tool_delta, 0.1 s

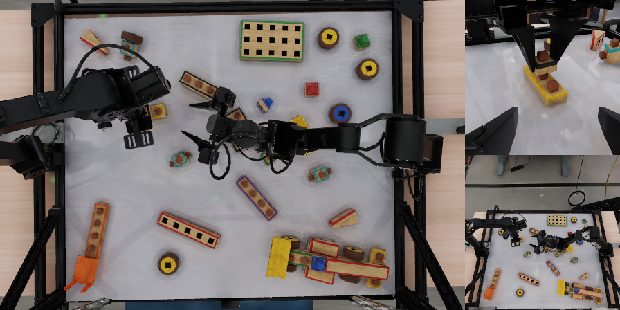R -103 800 88, -92 29 28, 28 -2 96, 61. L -218 814 108, 3 100 1, 20 1 -98, 31. Camera 858, 0 100 0, 100 0 0

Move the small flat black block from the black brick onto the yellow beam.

R500500500500500500501 L500500503500499501469
